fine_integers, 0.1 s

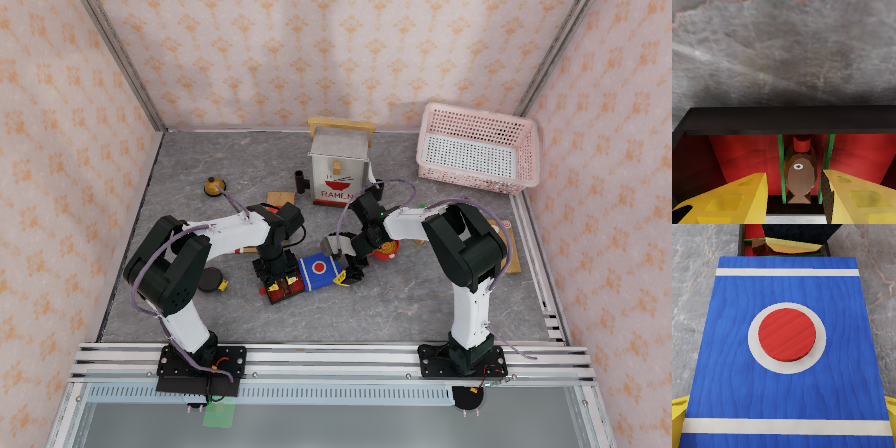R 240 2 27, -26 72 -64, 94 33 0, 78. L 192 132 25, -19 -9 -98, 40 -91 1, 27. Camera -165 -1 939, 50 -1 -86, 0 -100 1
23956,168,2700,-13583,-19200,-6315,7808,19219,13227,2533,30089,6351,-3205,2695

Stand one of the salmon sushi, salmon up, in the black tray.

23964,166,2712,-13587,-19218,-6322,6890,19308,13922,7064,30277,6046,-3339,2818
